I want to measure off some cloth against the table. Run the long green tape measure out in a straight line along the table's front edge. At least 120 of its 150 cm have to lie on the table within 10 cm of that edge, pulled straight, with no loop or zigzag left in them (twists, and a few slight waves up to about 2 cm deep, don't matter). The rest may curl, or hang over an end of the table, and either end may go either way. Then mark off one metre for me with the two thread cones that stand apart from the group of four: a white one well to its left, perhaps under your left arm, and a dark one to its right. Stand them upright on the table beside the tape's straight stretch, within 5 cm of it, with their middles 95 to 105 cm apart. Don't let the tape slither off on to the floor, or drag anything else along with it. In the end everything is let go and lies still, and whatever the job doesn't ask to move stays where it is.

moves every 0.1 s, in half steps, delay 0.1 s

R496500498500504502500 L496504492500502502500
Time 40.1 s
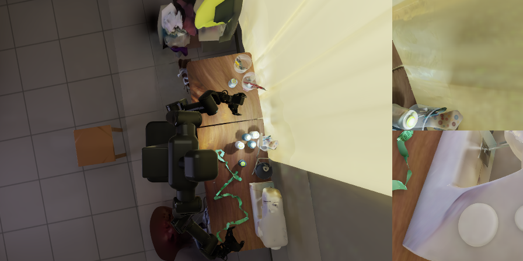C588 R579968088570559540550500413108e479923126 L582933298579556477472500404107e467929287

R492502496500508504500 L492510484
R482504490500516506493 L484520466504508504493
R474506486502524508493 L478528452504510508493e464484518
R468506484502528510487 L471534442504514510488e460482526
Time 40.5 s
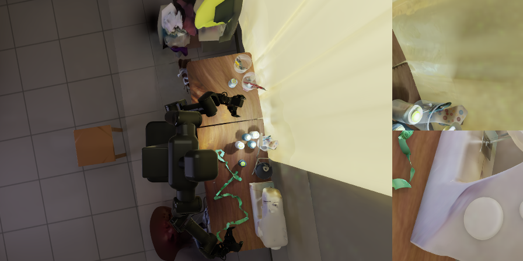C588 R577968087571561534542502409105e477924128 L580935294578558476469501405104e465929287

R466506484500530512491 L467536440506514510492
R476502488500522508494 L476528452504510508495
R476502488500522508492e470498510 L476526450504512508492
R470504484500528510493e468496510 L474532446506514508493
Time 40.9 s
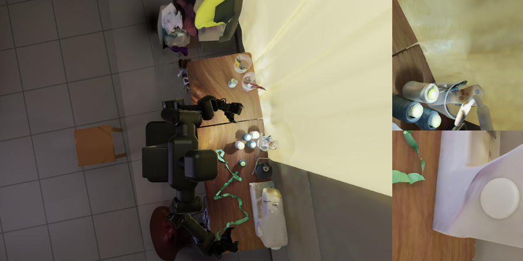C588 R571969083573566519521505402093e472925134 L574942283571564472461503408093e458925291

R472506492500520510495 L476528452504512508494e480486522
R476506492502522508491 L476528452502510508491e484486526
R472506484502528510492 L472530446504512508493
R476502490502522508494e482498506 L476526452504512508495
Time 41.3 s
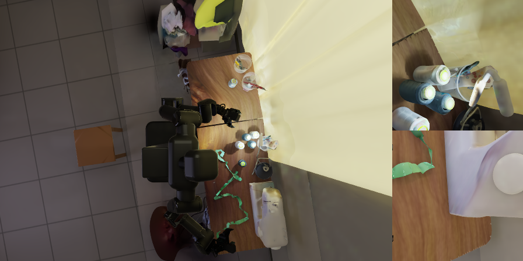C588 R566971081570571509506507400084e469925136 L570947275566568469455503411084e456924294

R478500488500522508492e480496502 L476528452504512508492
R468506484500526512493 L474530446504512508493
R476504492500520508495 L476526450502510508495
R478502490500522506491 L476528452504510508492
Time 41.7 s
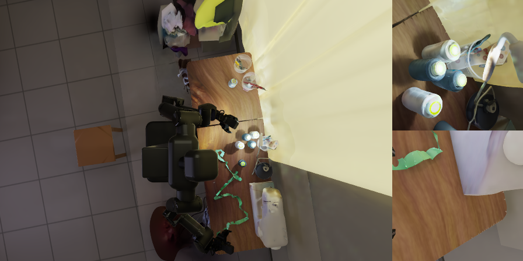C588 R561972078566575498488507401075e467926138 L565953265560573466448503415075e455922297

R474502484502528508492 L474534446506512508493
R480500488502522508495e496500500 L476528452502512508495
R482500488500522508492e498498496 L476528452502512508492
R470504484500526510493 L474532448506512508493
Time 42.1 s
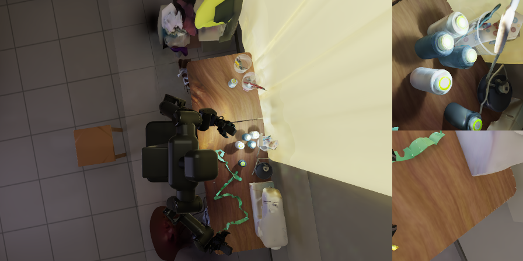C588 R556972075560579488471507405067e468927141 L561958256554576465442503418067e457923299

R478504492502522508495 L476528452504510508495
R480500488500522508491 L476526450502512508492
R476500484500528508492 L474532446504512508492
R482500488502522506494 L478528454504510506494
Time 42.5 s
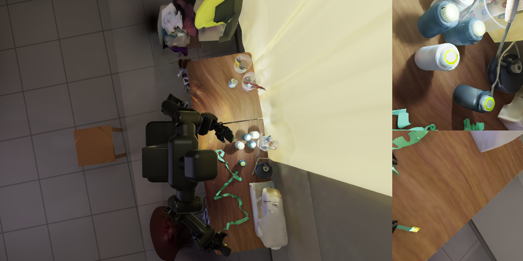C588 R550974073551583478454505411057e470928142 L556964247547580463436502423058e460924299

R484500490502522506492e518504504 L478526454504510506492
R478500486500524508493 L478528456506510508493
R480498488500520506495 L478526454504512508495
R490498494500512502500 L490514472502508504500e504508482
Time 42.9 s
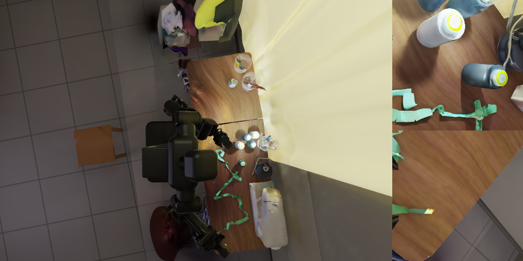C588 R545975070542586471440502420049e474929143 L551970238540584463431501428049e464926298

R492500494500510502494 L490512480502504502494e498506480
R490502492500512504494 L484514472500504504495
R490500494502512504500 L484516474500506504500
R492502496502510502500 L490512480502504504500
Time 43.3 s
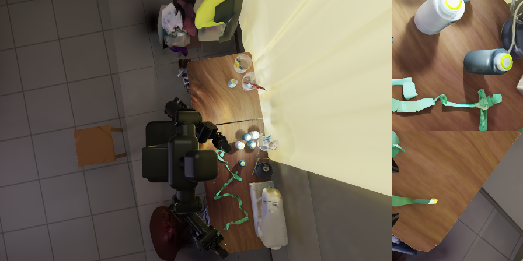C588 R543975069537587468434501425043e477930145 L549972234537585463428501430044e465927295

R494502496500508502500 L492508484
R494502498500506502500 L496504486500504502500
R496500498500506502500 L496506488
R494500498 L494508490e494502484
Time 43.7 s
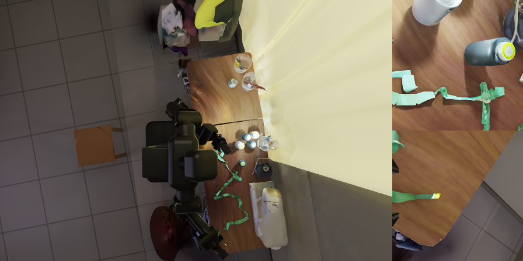C588 R541975068533588466430499429043e480930146 L548974231535586463427500432043e467928294

R498502500502504502500 L494508490502502502500e492502482
R496502498502506502500 L488508486
R506504506 L494504488
R506502506 L498502494
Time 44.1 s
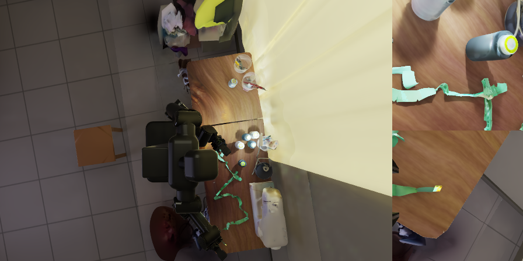C588 R540975067531588465428499431043e483931147 L547975229534587463426500433043e466928292

hold
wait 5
R502520496 L502520498
R506540494 L504538496
R504554492 L502554496
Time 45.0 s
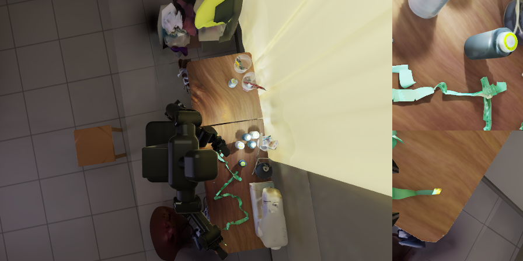C588 R542977067532588466428499431043e485931149 L547977228534586463426500433043e465928291

R506552492 L504554496
R504544492 L502548498
R504536494 L502538500
R502528494 L500530500
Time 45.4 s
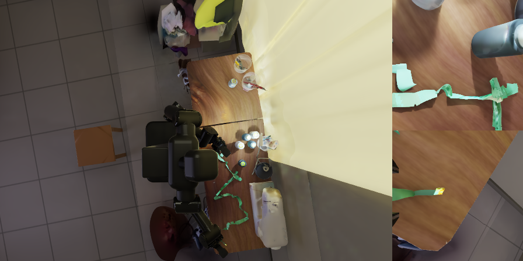C588 R543987066532588466428499431043e487932151 L548987227534586463426500433043e463928288

R502524496 L500524500
R500518496 L500520500
R500514496e490498492 L502516500e508502510
R500512496e488498490 L500512500e510502514
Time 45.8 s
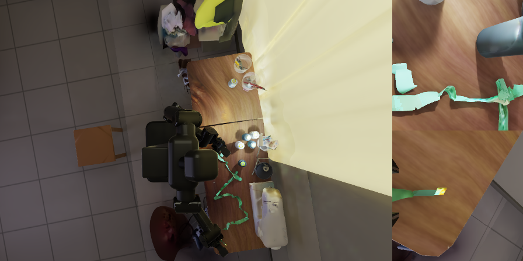C588 R544992066532588466428500431043e488932151 L548992226534586463426499432043e463928287

R494510494 L504510504
R496512496 L500512500
R498512494 L500512500
R498510496 L500510500
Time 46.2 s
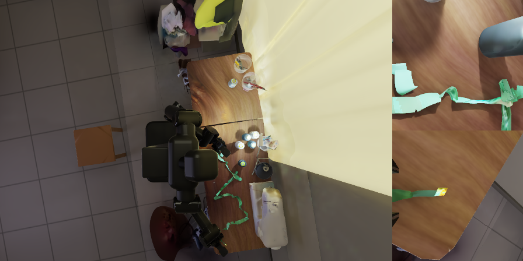C588 R544994065532589466428500431043e487932151 L549994226534587463426500433043e464928288

R498502496 L502506500
R498498496e490498492 L500502500e506500510
R498498496e490498492 Le506500510
R494498494 L502498504
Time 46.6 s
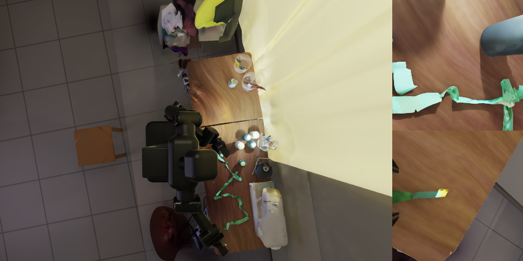C588 R544995065532589467428500431043e487932150 L548995226534587463426500432043e464928288

R496498496
hold
hold
hold
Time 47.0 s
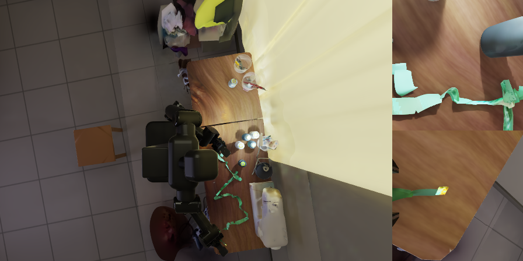C588 R544995065532589466428500431043e486932150 L549995226534587463426500432043e465928289

hold
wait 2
R500504500 L500504500
R500510500 L500508500
R500512500 L500510502
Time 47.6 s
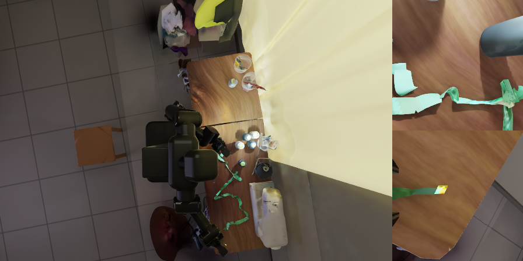C588 R544995064532588466428499431043e486931150 L549995226534586463426500433043e465928289

R500508502500500500460 L500506502500500500460
R500504500500500500460e492498494 L500504502500500500460e506500508
R500502502502500500470e494498494 L500502502500500500469e506500508
R496502500500500502490 L502502504502500500490
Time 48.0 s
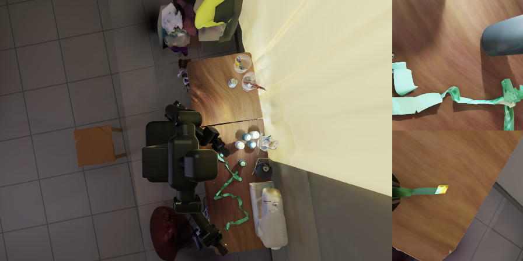C588 R544996065532588466428499431005e486931149 L549996226534586462426500433006e465928290

L500500500
hold
hold
hold
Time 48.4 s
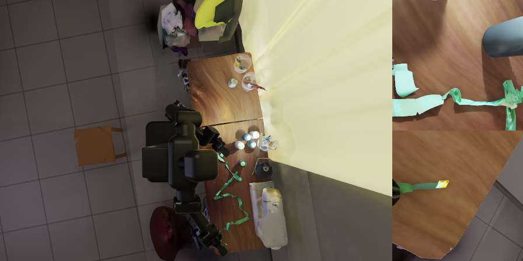C588 R544996064531588465428499431000e485931149 L549996226534587463426500433000e466928290

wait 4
R500500500502500500532 L500500500500500500532
R500500500502500500532 L500500500500500500532
R500500502500500500525 L500500500500500500526
R500500500500500500508 L500500500500500500508
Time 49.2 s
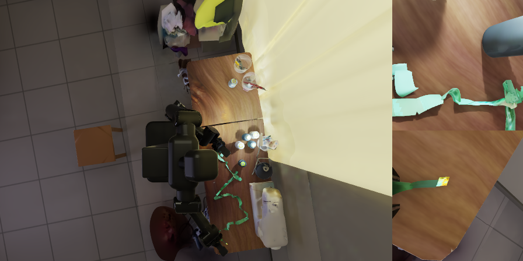C588 R544996065531589466428499431027e486931149 L549996226534587463426500433028e466928290

hold
R500498496
hold
hold
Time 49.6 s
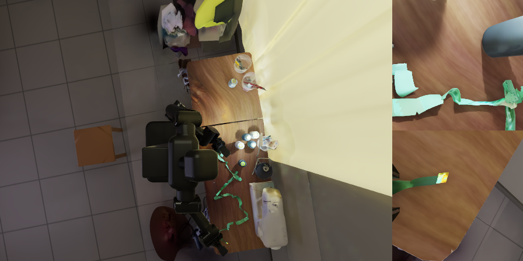C588 R544996065531589466428499431031e486931149 L549996226534587463426500433032e466928290

R502502500 L500504498
R504504500 L502506494
R506506498 L502508492
R506506498 L504508490
R504502498498500500469e490498494 L502506494498500500468
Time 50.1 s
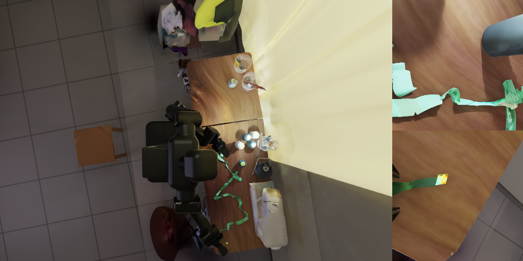C588 R545997065531589466428499431031e486931149 L549997226534587463426500433032e466929289

R500502500500500500468e488498494 L500502496498500500468e508500506
R496504502500498500479 L500502500500500500479e506500508
R494504502500500502493 L502500504502500500494
R494504502500500502493 L500500502502500500494
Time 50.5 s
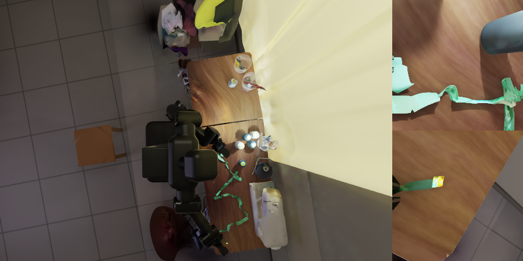C588 R546997064532588466428500431008e485931148 L549997225533586462426499433007e467929290

R494504502500500502493 L500500502500500500494
R496504502
R496504502
R496504502
R496504502
R496504502
R496504502
R496504502
R496504502
R496504502
R496504502
R496504502
R496504502
R496504502
R496498502502500500493 L500490508500498500494
R496494500 L500482516498494500494
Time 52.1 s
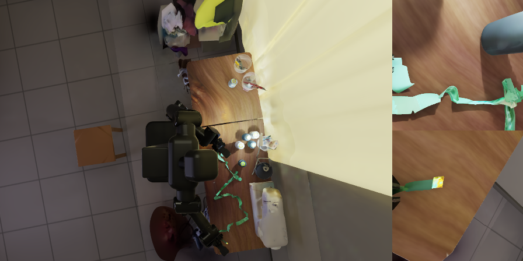C588 R545997064532588466428499431008e485931148 L549997225533587463426499432007e466928290

R498486498502498496493 L496468536496488500494
R504476494502498494493 L492458552494484500494
R504478492 L494468540496488500494
R506480488500498494493e480494480 L492476544496486500494
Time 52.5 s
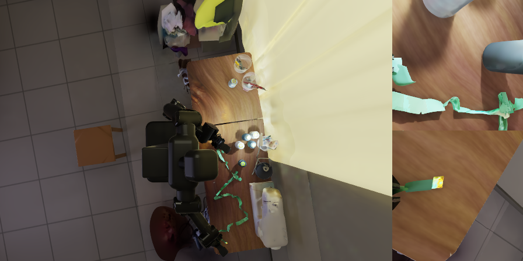C588 R545995065533589468428502430008e484931147 L548991232536585463432497427007e461926292

R508482492502496492493e476494476 L489476556492482502494
R500480486500496496493 L487474570492480502494e448470518
R506484490500496494493 L487478572492478500494e446466516
R508486490500498494493 L485484576494478500494
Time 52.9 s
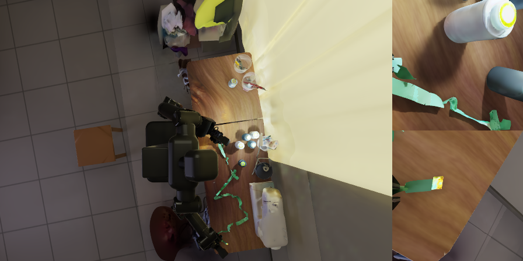C588 R546992064537588471430506429008e481930143 L546985244541583462442492419007e451921295

R506488490500498494493 L481490578494478502494
R506490492e486494484 L488494550496486500494
R504490490500498496493e484494482 L488494552496486500494
R502490488500498496493 L485490558492482500495
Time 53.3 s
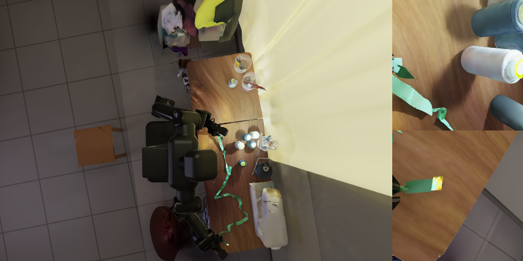C588 R546991063540587472431508428008e479929142 L543984255544582464451489414007e443915295

R508490492500496494493 L483490578494478502495
R506492492 L486494552498484502495e476476510
R504492492500498496493 L490492552498484500495e478474514
R506490492 L487490562494484500495
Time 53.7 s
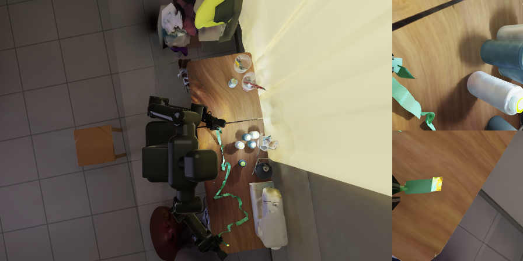C588 R547991062542587473432510427008e478929140 L541982266547581466462484409007e437910294

R506488490502498494493e486490478 L483490578494480500495
R506490492e484490478 L486494554496484500495
R500492488 L484498554496484502495e484478506
R506492490500498496493 L483496562494482502495e482476510
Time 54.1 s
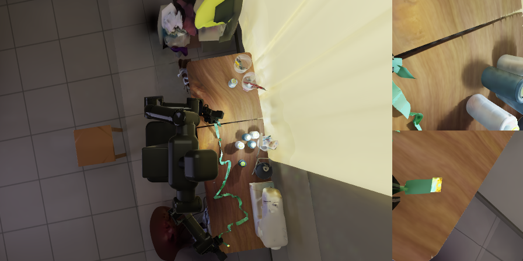C588 R547990062545586475433513427008e476928137 L538979277551579467472479406007e432906293

R508490490500496494493 L479498584498478502495
R504492492 L484498554498484502495
R504494492500498496493 L484502552498484502495e488482510
R508494492502498494493e488490482 L483502560496482500495e488478514
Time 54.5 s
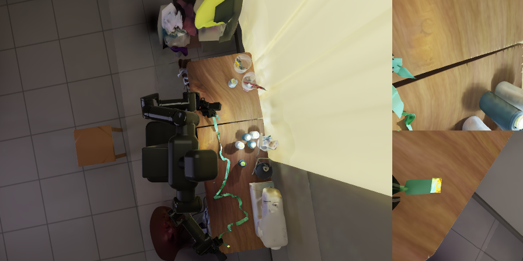C588 R548989061547585477435515426008e475927136 L535978289555579471483476404007e429902293

R506492490502498494493e486490480 L475508582498478502495
R500494490 L482506552498484502495
R506494494500498496493 L482506550498484502495e492484510
R508494494500496494493 L481508560496480500495e492480516
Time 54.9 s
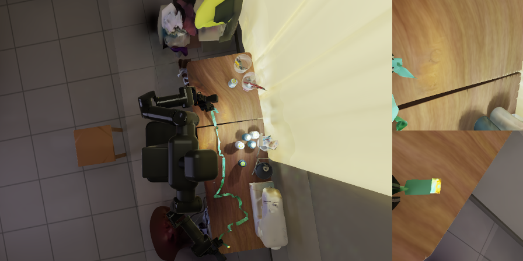C588 R548989060549584479436518425008e473926133 L532979301558578475496472404007e427899294

R506494492500496494493 L471514580500478504495
R504496494 L480510552500484502495
R506496494500498496493 L482508550498484502495
R508494494502498494493e490490484 L481508558496480500495e496486514
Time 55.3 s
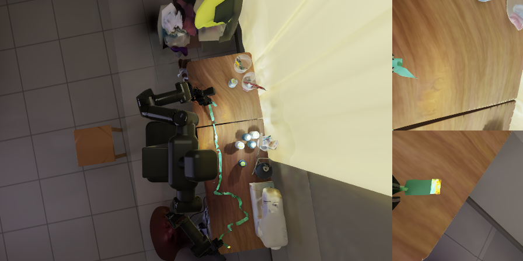C588 R548989059551583480438520424008e472925132 L528980312559578481507472404007e426897296

R508494492502498494493e490490480 L477510576498476502495e496484520
R502496492 L476510552500486504495
R506496494500496496493 L480510552500484502495
R508496494502496494493 L479510560498480500495
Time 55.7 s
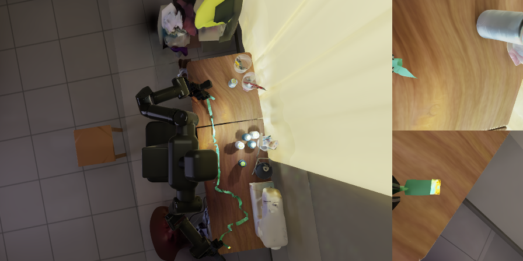C588 R549989059554582482439523424008e471924130 L525982324561578487519470407007e426895298

R506496492 L475510574498476500495e502492518
R506496496 L484506550498484500495e500484526
R510492494500496494493 L478510552498486504495
R510492494500496494493 L477512560496480502495
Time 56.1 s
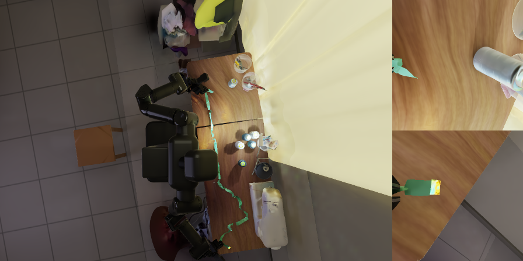C588 R549989058556581484440525424008e471923129 L521983335562578494531468411007e426894300

R506496492500498494493 L475512576498476502495
R508496496 L484508550500484502495
R506496494502498496493e494492486 L484506550500484502495e504494518
R508494494502496496493e494490482 L483508558496480500495e508496522
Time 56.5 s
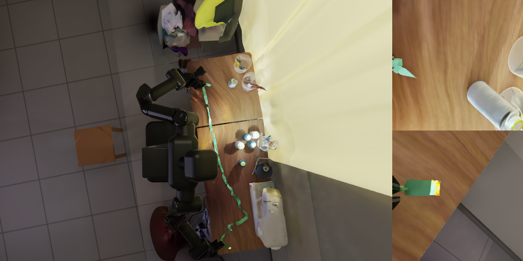C588 R550989057558580485442528423008e471923128 L517984346562579500543467416007e427896301

R504496490500496496493 L471512574498478502495
R506496496 L480510550498484502495
R506496496500498496493 L484506550498484502495
R508494496502496494493 L481508560498480500495
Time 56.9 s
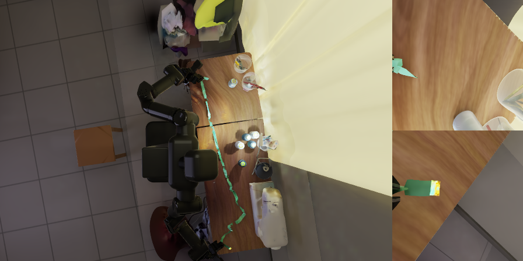C588 R550989056560579487444530423008e470921126 L513986358561579506553465423007e429896305

R508494494502496494493 L477510570498478500495
R506494494 L484508548498484500495e512502518
R506496496 L488506542498488502495e510500518
R508496496500498496493 L484508536498488502495
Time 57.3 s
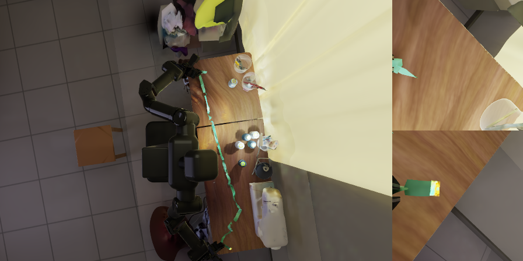C588 R551989056562578489446532422008e470921125 L510987369560579512562464430007e432898307

R508494496 L486506536498488502495
R508494496 L490504530500490500495
R508494496 L492504524500492500495
R508494498500498496493 L492506518498494500495
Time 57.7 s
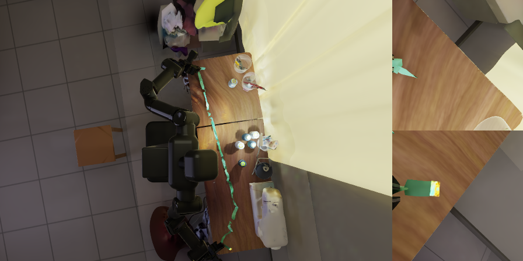C588 R551989055563577489446533422008e470920124 L508988375558580516567464435007e434898309

R510492498 L494504516500494500495
R508494498 L496502512
R506496498 L496502510500496500495
R504496498 L494504510498496500495
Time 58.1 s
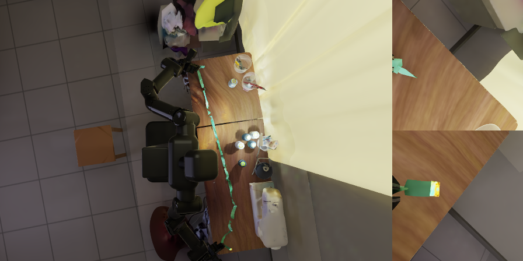C588 R551989055564577490447533422008e470920124 L507988378558580517569464437007e434899310

R504496498 L496502512498496500495
L498502510
L498502506
hold
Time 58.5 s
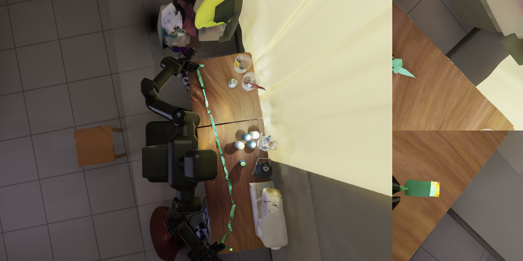C588 R552989055564576490448534422008e470920124 L506988380557580518570464439007e435899311

hold
hold
hold
R498508490 L494510508
R496516482 L490516516
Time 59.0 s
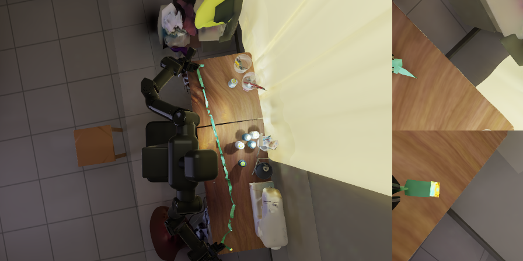C588 R552989054564576490448534422007e471920123 L506989381557580518570463439007e436899311

R494518480 L490518516
R496510488 L494512508
R496508490 L496510506
R496508490 L496510508
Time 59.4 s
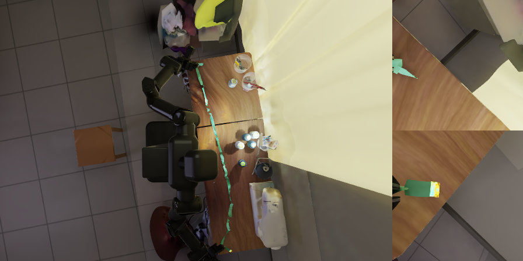C588 R551991051564576490448534422007e472919121 L504991383557580518570463439007e437900313

R496510492 L494510508
R498508492 L494510506
R498508492 L496510506
R498506492 L496508506
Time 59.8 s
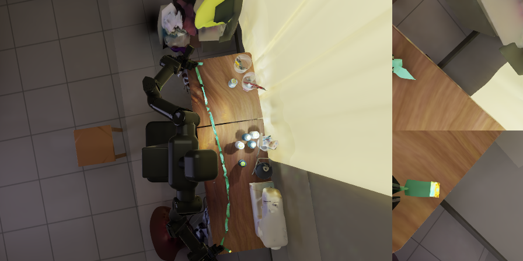C588 R550993049564576490448534422007e473918120 L503993385557580518570463439007e438900314

R498508492 L496508506
R498506496 L496506502
R498502498
hold
